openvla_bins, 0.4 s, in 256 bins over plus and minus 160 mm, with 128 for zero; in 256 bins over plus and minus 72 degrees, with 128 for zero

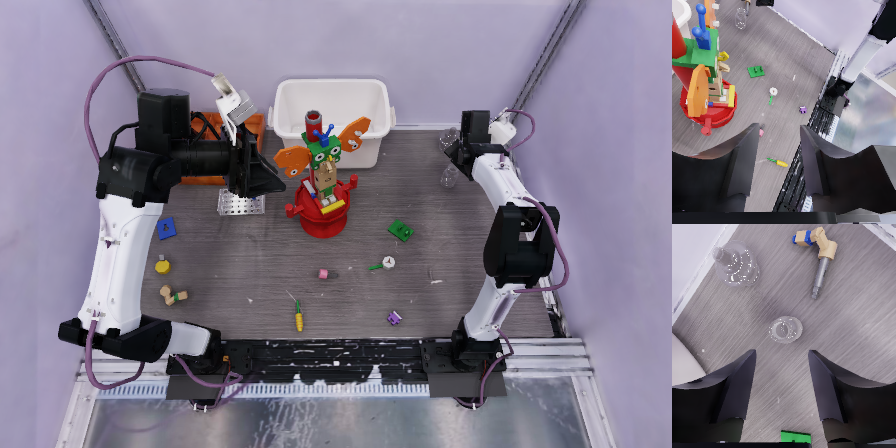R 351 -173 1043, 37 -22 90, 68 73 -10, 55. L -108 -85 672, 88 -9 47, 43 57 -70, 42. Camera 968, 0 -49 -87

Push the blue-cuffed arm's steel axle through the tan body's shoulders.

167 127 188 120 137 136 162 127 129 120 126 128 127 124
